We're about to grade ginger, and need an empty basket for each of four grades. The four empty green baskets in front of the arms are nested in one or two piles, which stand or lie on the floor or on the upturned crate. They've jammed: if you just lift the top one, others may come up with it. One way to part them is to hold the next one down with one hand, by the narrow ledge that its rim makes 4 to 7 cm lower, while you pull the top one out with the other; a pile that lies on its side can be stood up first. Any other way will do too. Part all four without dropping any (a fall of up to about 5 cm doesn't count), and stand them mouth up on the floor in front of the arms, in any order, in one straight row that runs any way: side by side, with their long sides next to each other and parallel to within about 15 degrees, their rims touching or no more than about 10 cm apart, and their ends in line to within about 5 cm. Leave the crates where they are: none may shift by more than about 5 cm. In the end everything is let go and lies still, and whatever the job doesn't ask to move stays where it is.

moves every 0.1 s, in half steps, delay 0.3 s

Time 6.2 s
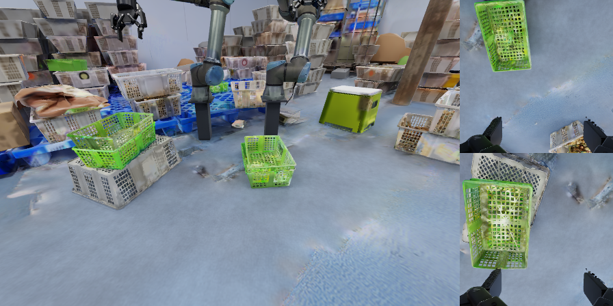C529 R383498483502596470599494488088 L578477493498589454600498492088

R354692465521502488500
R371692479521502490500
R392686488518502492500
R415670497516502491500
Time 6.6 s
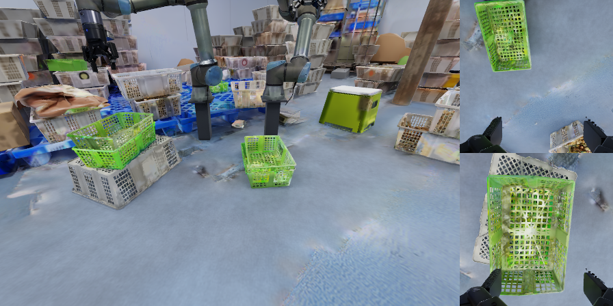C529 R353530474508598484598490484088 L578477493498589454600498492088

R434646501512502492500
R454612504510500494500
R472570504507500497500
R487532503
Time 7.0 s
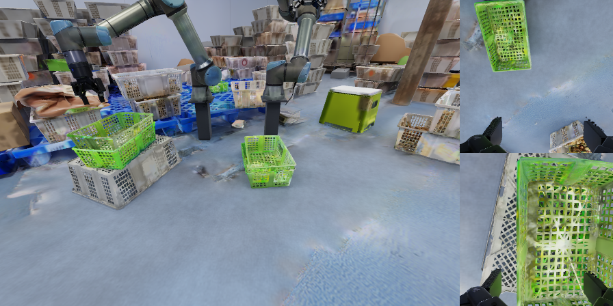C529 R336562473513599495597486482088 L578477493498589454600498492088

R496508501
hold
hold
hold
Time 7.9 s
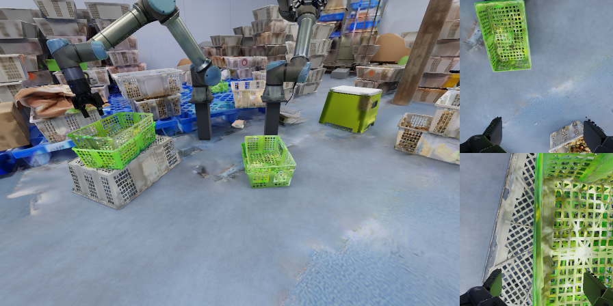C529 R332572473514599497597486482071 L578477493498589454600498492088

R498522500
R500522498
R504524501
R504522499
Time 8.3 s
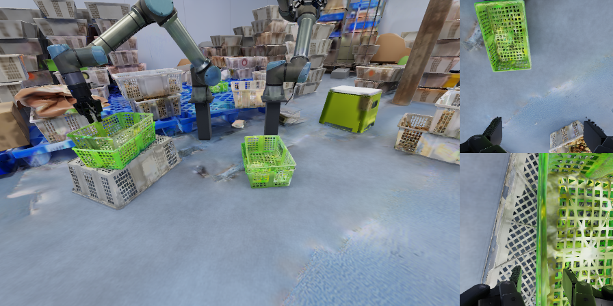C529 R332576472515599497597485482048 L578477493498589454600498492088

R504520499
R504520499
R506522499
R506520499
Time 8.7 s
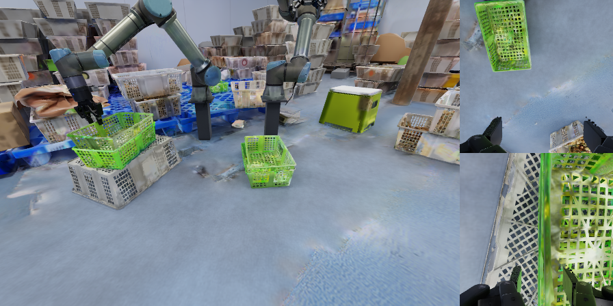C529 R332580472515599497597485481048 L578477493498589454600498492088

R506520499
R504520499
R506516499
R504514499
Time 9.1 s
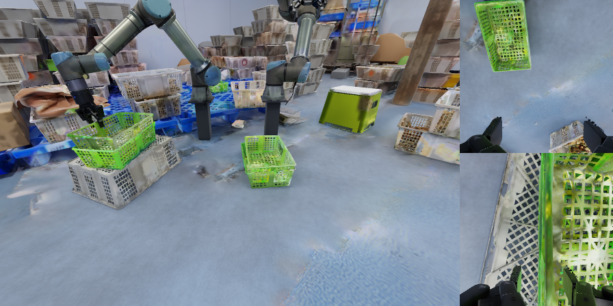C529 R332583473515599497597485481048 L578477493498589454600498492087

R506514499
R504514499
R504512499
R504512499
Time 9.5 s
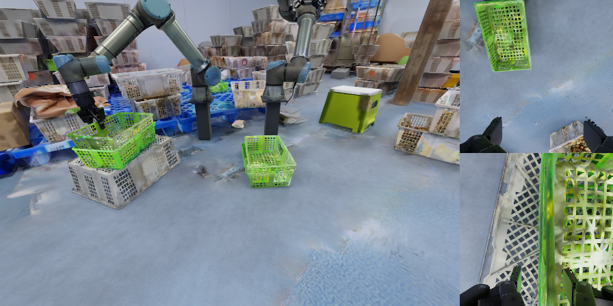C529 R333585472515599497597485481048 L578477493498589454600498492087

R504510499
R504510499
R504508499
R504508499
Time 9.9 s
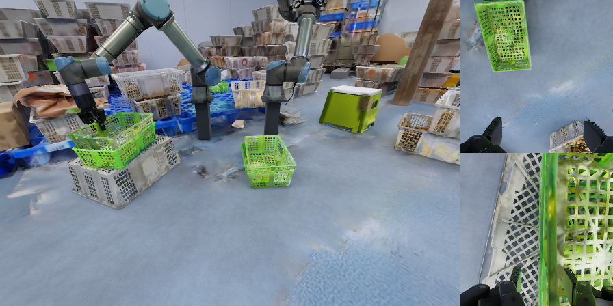C529 R333587472515599497597485481048 L578477493498589454600498492087

R504508499
R504508499
R504508499
R504508499
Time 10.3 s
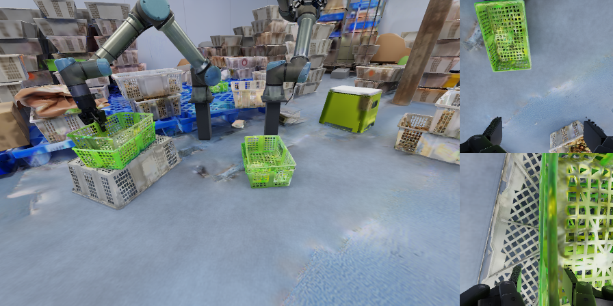C529 R333588472515599497597485481048 L578477493498589454600498492087

R504508499
R504508499
R504508501
R504508501
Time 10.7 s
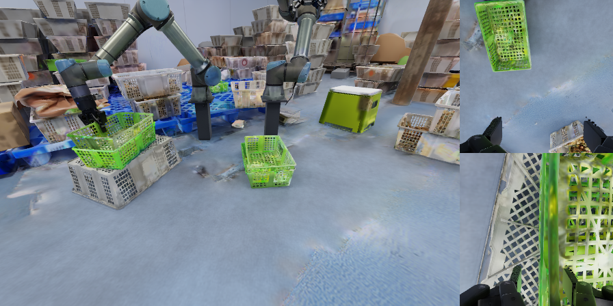C529 R333589472515599497597485481048 L578477493498589454600498492087

R504508499
R504506499
R504506499500500500460
R502504500500500500460
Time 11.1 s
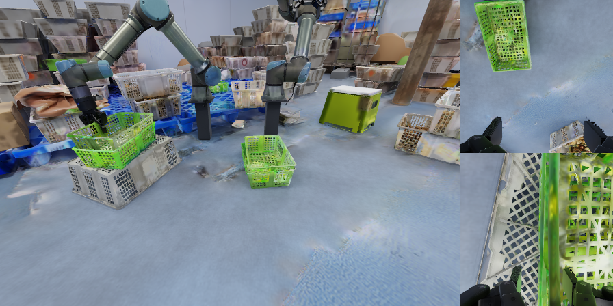C529 R333590472515599497597485481048 L578477493498589454600498492087

R502502500500500500460
R502502500500500500468
R502502500500500500484
R502502500500500500492
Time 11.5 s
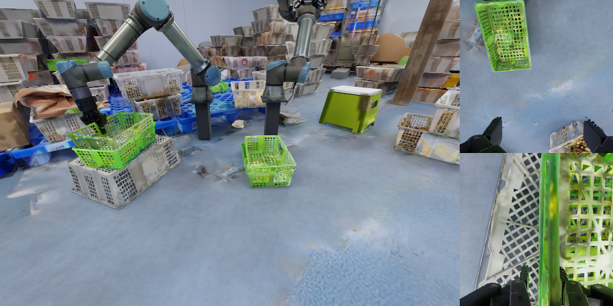C529 R333590472515599497597485481016 L578477493498589454600498492087

R502500500500500500492
R502500500500500500492
hold
hold
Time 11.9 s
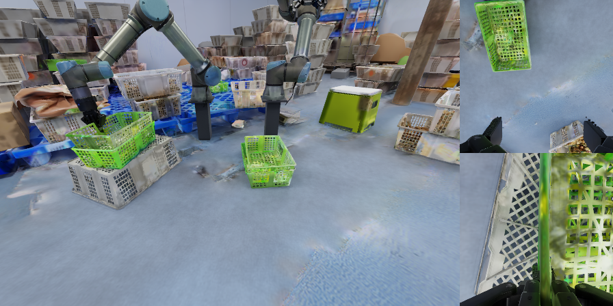C529 R333591472515599497597485481008 L578477493498589454600498492087

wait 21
R504488501
R504476501
R502474498
R498470498
R497466497
R498468498
R497468497
R498468498
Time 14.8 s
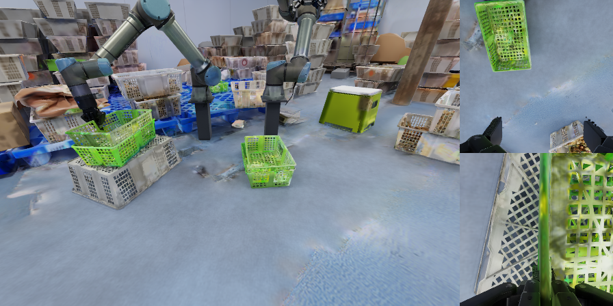C529 R334586473515599497597485481008 L578477493498589454600498492087

R498468498
R498480498
R498490498
R498494498
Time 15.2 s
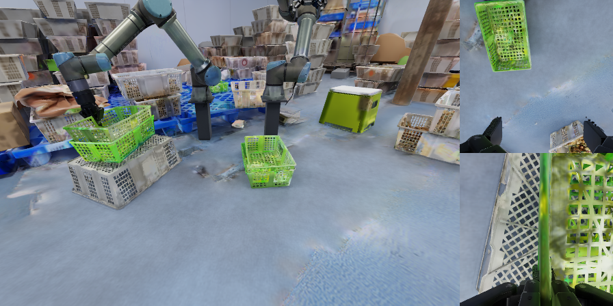C529 R334582473515599497597485481008 L578477493498589454600498492087

R498494498
R498494498
R498494498
R498496498
R498496500
hold
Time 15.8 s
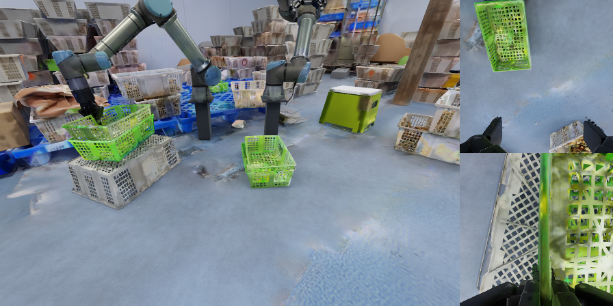C529 R334581472515599497597485481008 L578477493498589454600498492087

hold
hold
hold
R522500493502498500492
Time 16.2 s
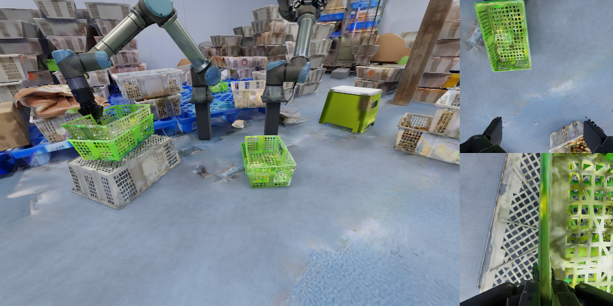C529 R334580472515599497597485481008 L578477493498589454600498492087

R583498480502496500492
R668496466502492502492
R737496470501488504492
R776496485501486504492
R782500515501486504492
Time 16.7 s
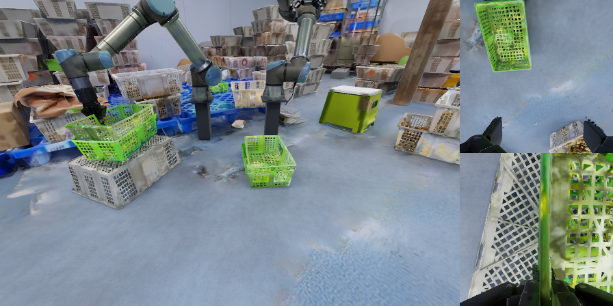C529 R347580469514599498598486483008 L578477493498589454600498492087

R760502536499488504492
R708506549499490504492
R633504538500494502492
R559504522
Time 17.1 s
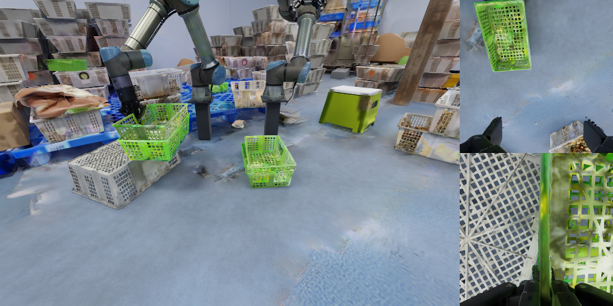C529 R398579470511599499599488492008 L578477493498589454600498492087

R515502505
hold
hold
hold
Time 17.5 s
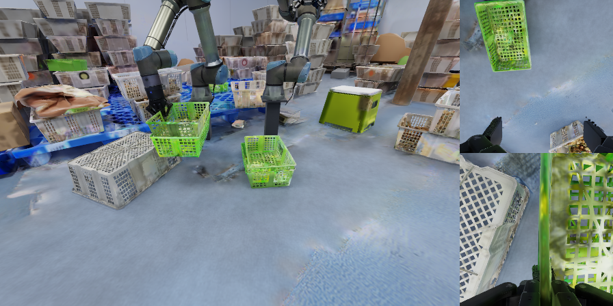C529 R414580474511599499599489495008 L578477493498589454600498492087

R509516498
R531550489
R564598482502496500492
R594638482502494500492
R616660494502492502492
R625664510502494502492
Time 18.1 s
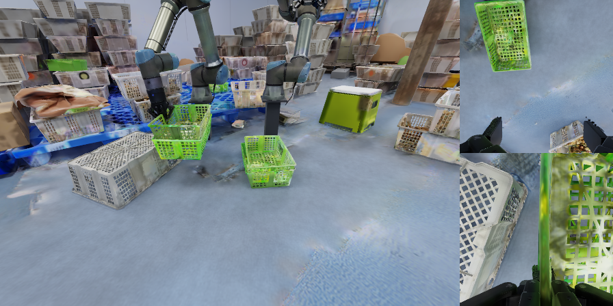C529 R419588472510599499599490495008 L578477493498589454600498492087

R620650523
R600620531502496500492
R566578525
R529536515
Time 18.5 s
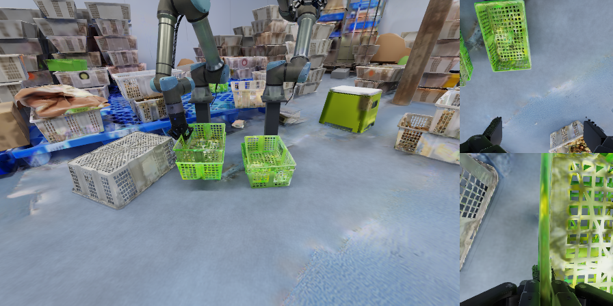C529 R441616472509600500600491499008 L578477493498589454600498492087

R505510505
hold
hold
hold
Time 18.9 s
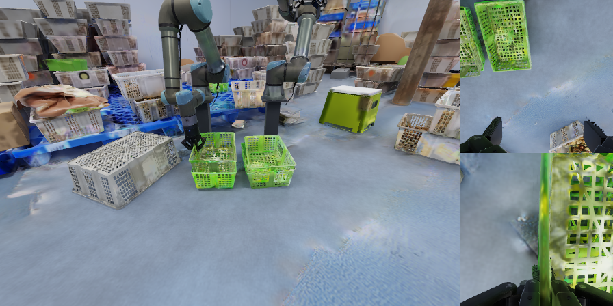C529 R449626475509600500600491501008 L578477493498589454600498492087

R500508502
R500514502
R500518500
R500516498
R500516498
R500516498
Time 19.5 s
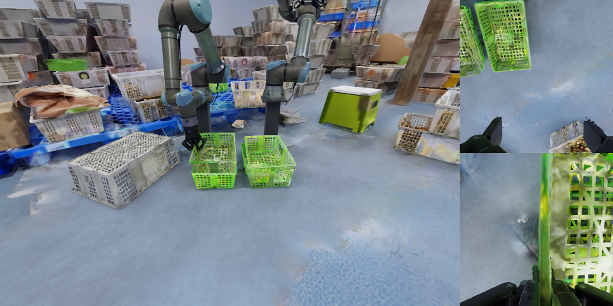C529 R449628476509600500600491501008 L578477493498589454600498492087

R498510498498500500529
R500504498500500500529
R500500498500500498529
R500500500500500498518
